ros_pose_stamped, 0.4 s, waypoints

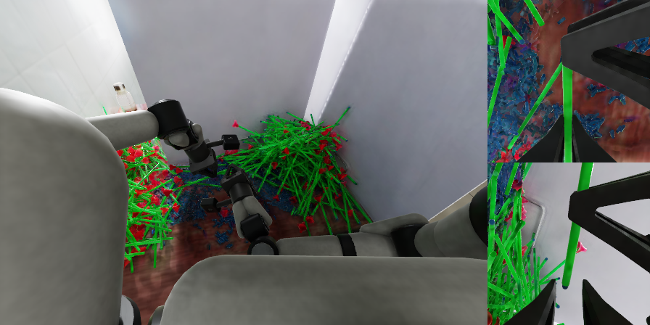R 457 92 160, 96 25 -14, 2 40 91, 20. L 450 153 146, 8 -27 -96, -96 -28 0, 5. Base. Camera 61 59 594, 70 0 -72, 1 -100 0
right_pose: {position: {x: 0.4566, y: 0.0924, z: 0.1601}, orientation: {x: 0.334, y: 0.676, z: 0.433, w: 0.495}}
right_gripper: {position: 0.0204}
left_pose: {position: {x: 0.4500, y: 0.1530, z: 0.1461}, orientation: {x: 0.791, y: -0.596, z: 0.112, w: 0.085}}
left_gripper: {position: 0.0053}
base: {forward: 0.0000, left: 0.0000, turn_left: 0.000}

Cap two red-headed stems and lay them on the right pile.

right_pose: {position: {x: 0.4563, y: 0.0857, z: 0.1575}, orientation: {x: 0.331, y: 0.682, z: 0.431, w: 0.490}}
right_gripper: {position: 0.0206}
left_pose: {position: {x: 0.4491, y: 0.1569, z: 0.1442}, orientation: {x: 0.793, y: -0.593, z: 0.109, w: 0.082}}
left_gripper: {position: 0.0000}
base: {forward: -0.0001, left: 0.0000, turn_left: -0.001}
